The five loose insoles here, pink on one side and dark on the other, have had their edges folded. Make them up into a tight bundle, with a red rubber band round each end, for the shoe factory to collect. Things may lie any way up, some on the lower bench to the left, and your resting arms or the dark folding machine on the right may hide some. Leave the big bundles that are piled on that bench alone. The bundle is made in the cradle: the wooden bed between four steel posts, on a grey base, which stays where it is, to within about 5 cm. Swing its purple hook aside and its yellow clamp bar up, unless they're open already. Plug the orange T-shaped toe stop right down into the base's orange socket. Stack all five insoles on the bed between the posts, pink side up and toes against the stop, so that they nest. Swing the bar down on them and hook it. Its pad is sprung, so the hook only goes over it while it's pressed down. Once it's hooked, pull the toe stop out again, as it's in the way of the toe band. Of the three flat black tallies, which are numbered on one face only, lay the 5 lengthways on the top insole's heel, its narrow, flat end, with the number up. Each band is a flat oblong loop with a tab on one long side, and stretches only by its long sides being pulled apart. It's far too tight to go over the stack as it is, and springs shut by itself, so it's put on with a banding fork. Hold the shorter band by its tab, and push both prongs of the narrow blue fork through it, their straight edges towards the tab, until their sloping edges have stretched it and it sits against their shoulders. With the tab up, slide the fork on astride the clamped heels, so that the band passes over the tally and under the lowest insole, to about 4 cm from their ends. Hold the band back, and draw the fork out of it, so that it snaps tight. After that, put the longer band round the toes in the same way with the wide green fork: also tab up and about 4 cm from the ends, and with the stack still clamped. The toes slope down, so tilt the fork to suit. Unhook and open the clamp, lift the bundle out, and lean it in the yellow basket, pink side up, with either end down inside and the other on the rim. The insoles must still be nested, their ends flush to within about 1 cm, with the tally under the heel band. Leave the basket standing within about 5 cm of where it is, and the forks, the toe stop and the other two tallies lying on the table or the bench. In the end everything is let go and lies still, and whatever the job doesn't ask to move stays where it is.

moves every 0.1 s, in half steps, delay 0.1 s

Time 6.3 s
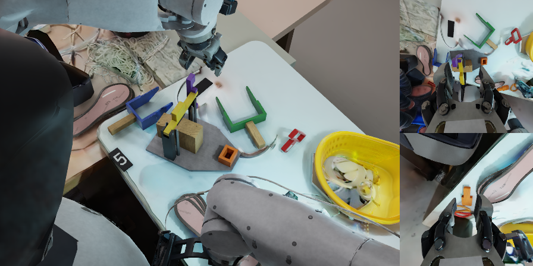C558 R511713305496599488519513597039e565614267 L505684410510598516587499451060e425610372

L507530481486494511500
L504532495496498505500e524510490
L499520498e508502495
L497508502
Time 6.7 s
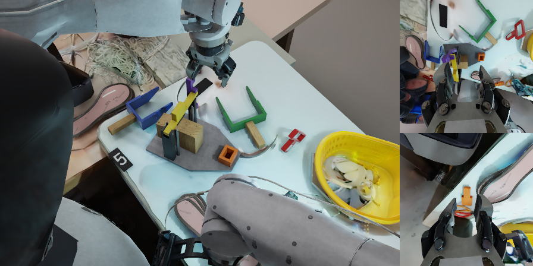C558 R511713305496599488519513597039e565614267 L506689407505599509589500454060e433612370

hold
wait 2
R504512500502500499500 L498512501
R508524497503500498500 L498524501
R513540490506502499500 L496536500
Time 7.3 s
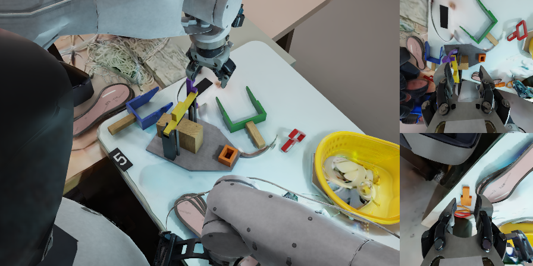C558 R512715306497599489518511598039e566615267 L506690407505599510588500453060e433613370

R514550489506500499500 L496540500
R516556483506500499500 L487528506
R517560485506500499500 L479514508
R513554483504502500500 L472506515
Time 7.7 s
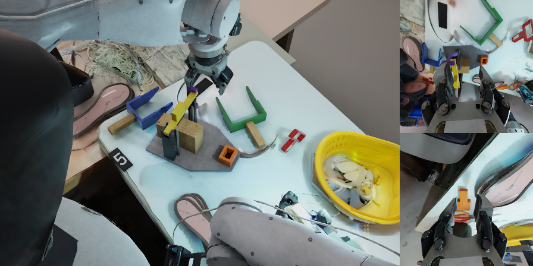C558 R515725305499600496518504598039e568620266 L505696408505599510589500453060e432615371

R511546484504502500500 L467506516
R509536488504500500500 L465510519
R507530489502500499500 L467512518
R503516493 L469514515
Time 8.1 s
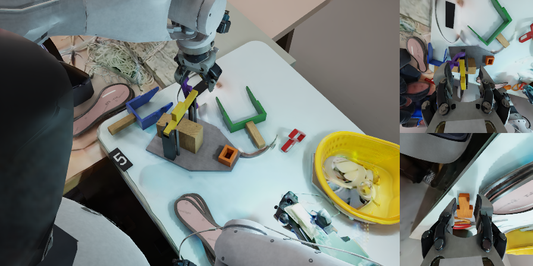C558 R518733303500600500518500598039e570626264 L499698411505599510589500454060e427615373

R501506497 L472514512
R501500502502502499461 L486514500498500501466
R501500502502502499461 L498514485498500501466
R502500499500500500474 L505518481500500500477
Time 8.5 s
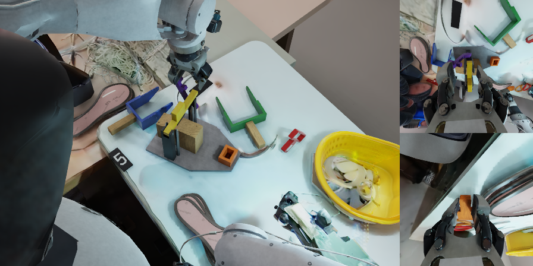C558 R518734302500600500519500598025e570627265 L495700413505599510589501454040e424615375

R503500501500500500477 L506522480499500498495
R503500501500500500477e496488505 L503526489
R503500501500500500477e495486508 L500528496e511508498
R498488504 L500518500e510502496
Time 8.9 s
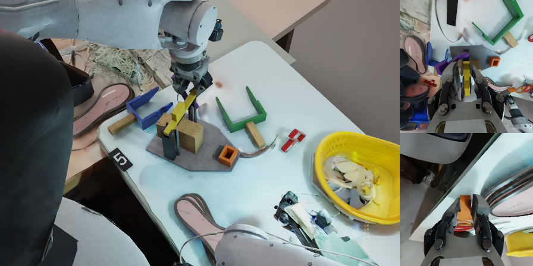C558 R518734302500600500519500598024e570626265 L496704410505599510589500454027e424616375

R493476507 L498506501
R484460519503496498490 L501498502500500500483
R478450525504494500490 L500500500500500500483
R473452540509488499490 L499500498500500500489
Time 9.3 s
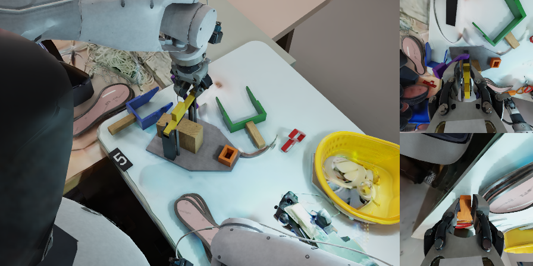C558 R515729303499600500519500598024e569622266 L496705410505599510589500454017e425616375

R469460552513482499490
R462466568521472499490 L498488497
R457470583525464499490 L498474497503500501500
R457464590529454498490 L496458493505500497505
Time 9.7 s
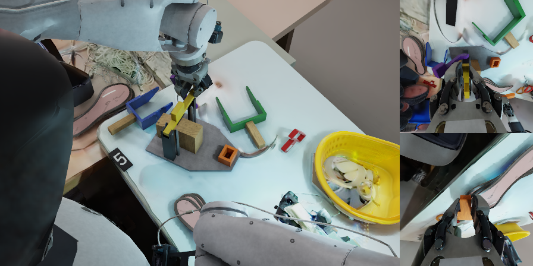C558 R508722314499599511503490599024e566618271 L496704410505599510589500454014e424615375

R457458590534448498490 L495450489507500496500
R468454581537448498490 L489438479508500495500
R478452570535446499490 L487428471510502494500
R489450554532446499490 L480428456510502494500
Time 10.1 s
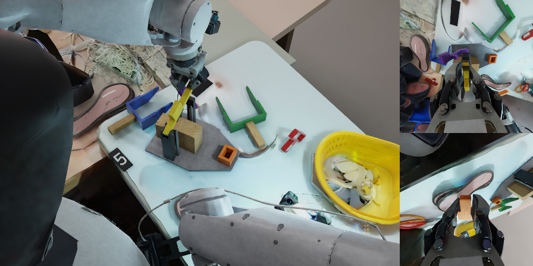C558 R500713333490593535461464585024e565617272 L494692407509598517589501454014e417606374

R497450544532448499490 L476432447510500494500e448434481
R503448536532448499490 L469442435510502494500e446436477
R508446528532448499490 L465450428511504495500
R513442520532448499490 L460468421511502495500
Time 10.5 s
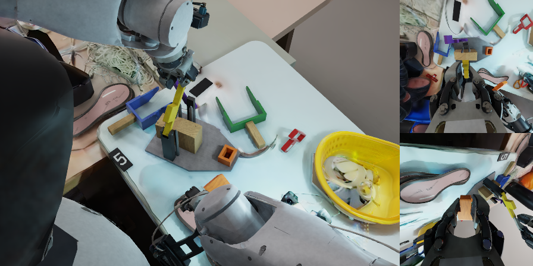C558 R499704341476585547435449557024e569620262 L489681398512596525589500454012e408596371

R516440518532448499490e504494427 L462476420510502494500
R521436515531448497490e500490432 L460492417510504494500e466440457
R526434512531448497490 L457500423514502496514e477436451
R527434509529454498490 L456514433512502497500
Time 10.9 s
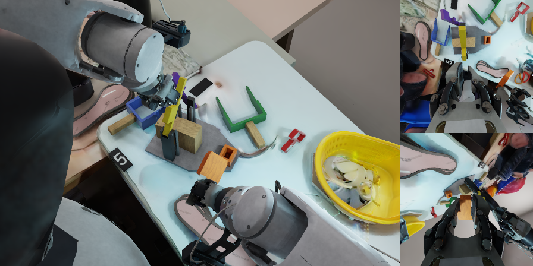C558 R501690343452572551419441508024e570620247 L481677380518593533589499455013e399588366

R529438505525458499490 L462522439512502497496
R524452504521468499490 L471524450508502497488e501478478
R520462506516478499490 L480520463506502499491e513470471
R511480503507490500490 L489510486
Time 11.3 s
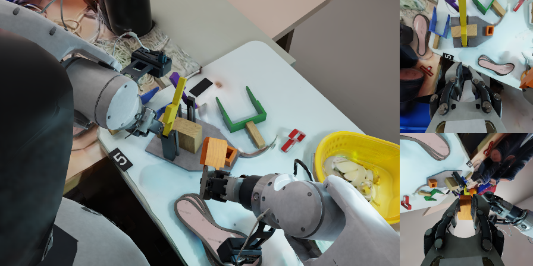C558 R504681343440565547421443479024e570622241 L476681370521590539589499454009e397583361

R509490506 L492504495
R503496505 L499500498
R502496503
R502496503
R502496503
R502496503
R502496503
R502496503
hold
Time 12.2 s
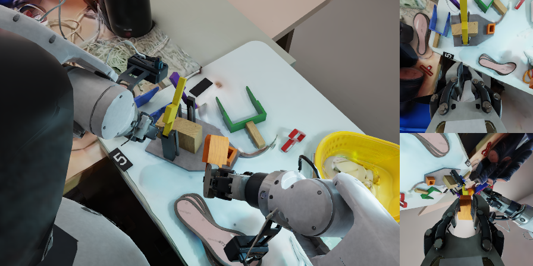C558 R505680343440565547421443478024e570622240 L475682370520590539589500454008e398582360

hold
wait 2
L497496514496502498500
L494492525493504493500
L489486547487502487500e443494488
